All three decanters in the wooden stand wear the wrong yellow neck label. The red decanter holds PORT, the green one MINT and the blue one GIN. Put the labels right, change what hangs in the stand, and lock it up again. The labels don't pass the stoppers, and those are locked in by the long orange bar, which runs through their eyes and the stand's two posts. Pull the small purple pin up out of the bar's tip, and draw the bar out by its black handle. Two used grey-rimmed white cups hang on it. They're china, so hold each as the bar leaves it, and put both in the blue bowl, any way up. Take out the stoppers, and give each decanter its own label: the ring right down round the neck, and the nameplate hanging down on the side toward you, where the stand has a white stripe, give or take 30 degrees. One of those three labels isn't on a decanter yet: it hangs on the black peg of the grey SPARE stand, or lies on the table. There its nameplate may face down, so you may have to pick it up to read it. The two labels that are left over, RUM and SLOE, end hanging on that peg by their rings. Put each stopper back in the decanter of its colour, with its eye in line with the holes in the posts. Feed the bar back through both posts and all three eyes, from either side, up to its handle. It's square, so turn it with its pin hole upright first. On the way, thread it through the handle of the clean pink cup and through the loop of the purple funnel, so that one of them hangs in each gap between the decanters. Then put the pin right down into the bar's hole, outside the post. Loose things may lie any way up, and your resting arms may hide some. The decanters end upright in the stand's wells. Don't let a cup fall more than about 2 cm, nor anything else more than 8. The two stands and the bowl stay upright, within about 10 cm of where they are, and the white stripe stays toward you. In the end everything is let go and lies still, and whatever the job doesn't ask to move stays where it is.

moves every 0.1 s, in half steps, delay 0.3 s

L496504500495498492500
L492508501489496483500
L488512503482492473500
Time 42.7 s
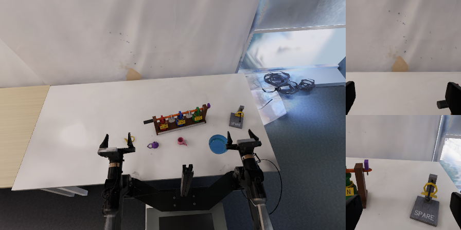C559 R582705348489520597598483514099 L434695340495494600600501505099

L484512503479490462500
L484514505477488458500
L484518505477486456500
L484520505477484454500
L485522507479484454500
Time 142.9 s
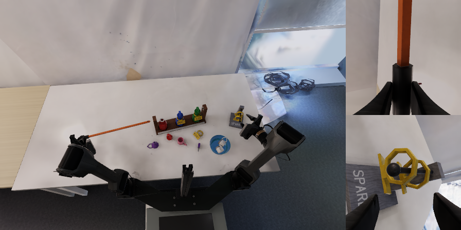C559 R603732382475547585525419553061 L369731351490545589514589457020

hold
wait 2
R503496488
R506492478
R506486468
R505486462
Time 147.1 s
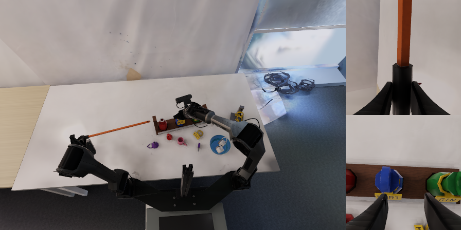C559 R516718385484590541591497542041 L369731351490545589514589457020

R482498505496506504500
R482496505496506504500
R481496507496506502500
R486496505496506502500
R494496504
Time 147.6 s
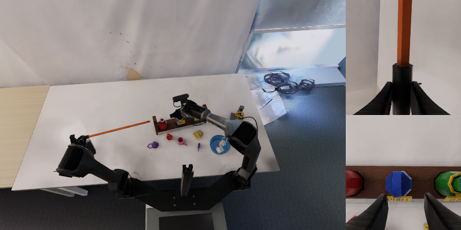C559 R512719386485591537592500538041 L369731351490545589514589457020

R498496504
R500496504
R500494504
R500494504
R500496504
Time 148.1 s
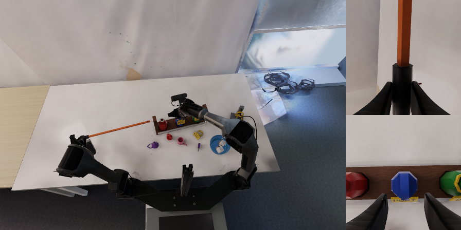C559 R509719386485592535593501536041 L369731351490545589514589457020

R502498502
hold
hold
hold
hold
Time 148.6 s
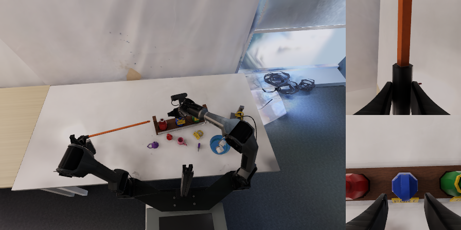C559 R509719387485592536593502536041 L369731351490545589514589457020

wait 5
R497516508
R495532516
R492544521500498498500
R490550523
R494536520
R497518514
R499508508500500502495
R502502506500500502495
R502502506500500502491
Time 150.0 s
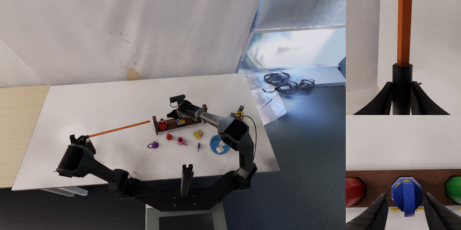C559 R508726389486593535593500537041 L369731351490545589514589457020

R500504504500500502491
R498502502500500502491
R498502500500500502491
R500502500500500500491
R500504498500500500491
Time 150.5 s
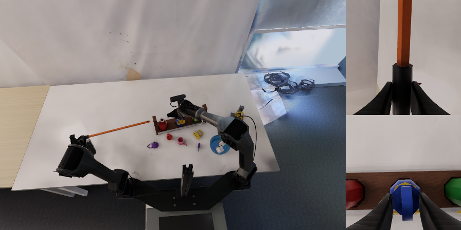C559 R508726390485592535593501536028 L369731351490545589514589457020

R500502498498500500491
R502502498498500500492
R500500500500500500494
R500500500500500500495
R500500500500500500495
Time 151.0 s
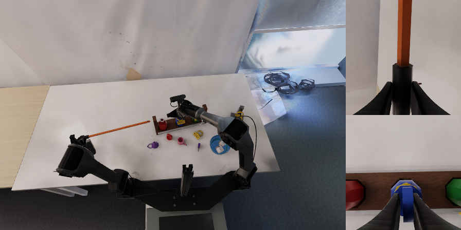C559 R508726390485592535593501536012 L369731351490545589514589457020

R500500500500500500495
R500488500500500500506
R500476500
R500466498
R500458500
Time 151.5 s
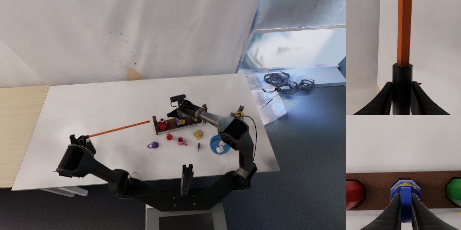C559 R508726390485592535593502536010 L369731351490545589514589457020

R500450500
R500446500
R500456500
R500470500
R500480500
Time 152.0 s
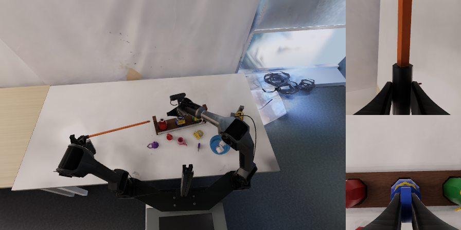C559 R508722390486593534593501536010 L369731351490545589514589457020

R500484500
R500484500
R500484500
R500486502
R500490502
R500496500
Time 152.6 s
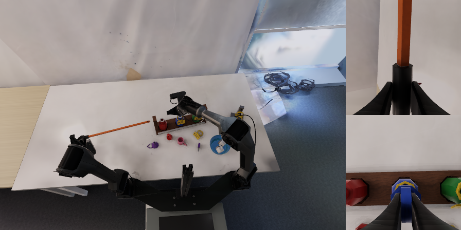C559 R508719390486593534593501536010 L369731351490545589514589457020

hold
hold
hold
hold
R505504482500494500500
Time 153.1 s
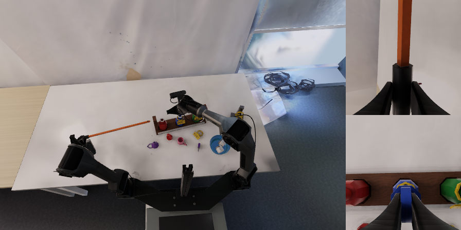C559 R508718390485592535593502536010 L369731351490545589514589457020

R511506465498488500500
R516518449498480500500
R514530443498476500500
R512552447500472500500
R508568452500470500500
R503558466500476502500
R500562470502476502500
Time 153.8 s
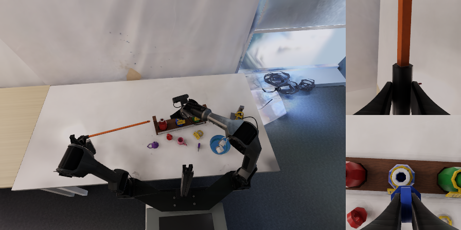C559 R512720383483593532590502544010 L369731351490545589514589457020

R500566472502476502500
R500564474502476502500
R500560478502478502500
R499552484502480500500
R499544488500486500500
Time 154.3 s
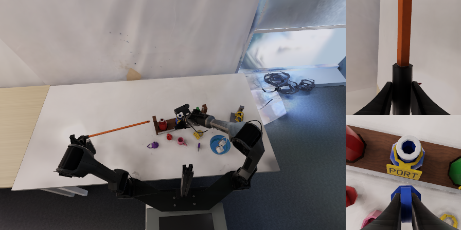C559 R514732376478593528581502558010 L369731351490545589514589457020

R501542492500492500500
R500538496
R500536498
R502528498
R502526500
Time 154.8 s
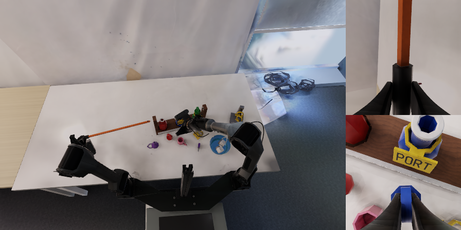C559 R514740373474593527574502567010 L369731351490545589514589457020

R502528500
R502530500
R504532498
R504528498
R504520498
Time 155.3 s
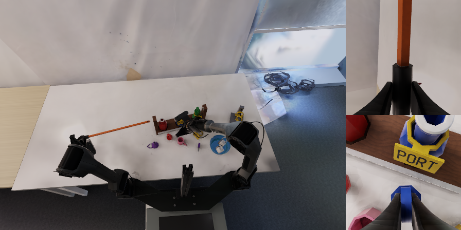C559 R514743373473593527574502567010 L369731351490545589514589457020

R502516498
R504514498498500498519
R504514496498500498519
R502514498498500498512
R502512498
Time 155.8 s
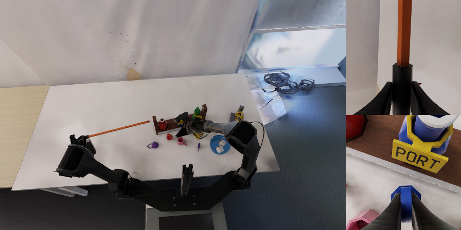C559 R514745373473593527574502567013 L369731351490545589514589457020

R502508498
hold
hold
hold
hold
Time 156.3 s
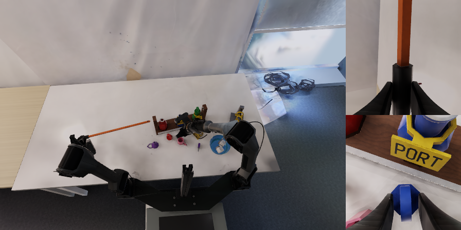C559 R514747373474593526574502567028 L369731351490545589514589457020

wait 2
R502488496
R507474490
R509464487
R511458485
R509460483500502500500
R509462483502504500500
R503466492504514502500
R496468504508522505500
